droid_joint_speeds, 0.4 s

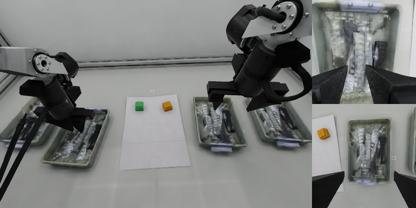R joints 15 90 70 -61 4 22, 302 -225 148, 17 -2 -99, -11 -99 0, 87. L joints -11 106 68 -53 0 -4, 315 236 55, 0 0 -100, -12 -99 0, 34. Camera 35 -21 456, 69 0 -73, -3 -100 -3

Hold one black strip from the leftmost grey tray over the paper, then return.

[0.00, 0.00, 0.00, 0.00, 0.00, 0.00, 0.00, 0.39, -0.04, 0.23, -0.16, 0.02, 0.34, 0.28]
